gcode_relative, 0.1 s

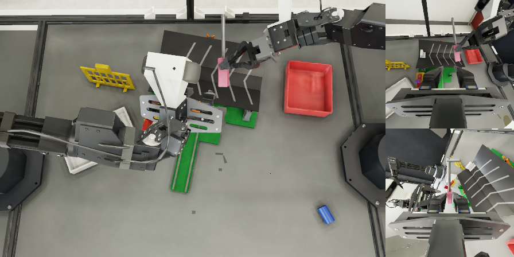R 171 -72 207, -10 88 -46, 47 -36 -81, 16. L 104 -13 211, 70 -36 -62, -29 -93 23, 39. Camera -146 -1 780, 30 0 -95, -1 -100 0

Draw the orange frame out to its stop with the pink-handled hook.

T1 G91 G1 X0.3 Y0.0 Z-0.1 A0.0 B0.0 C0.0 S0.0
T2 G91 G1 X-1.4 Y-2.8 Z0.2 A-0.2 B-0.1 C0.9 S40.3
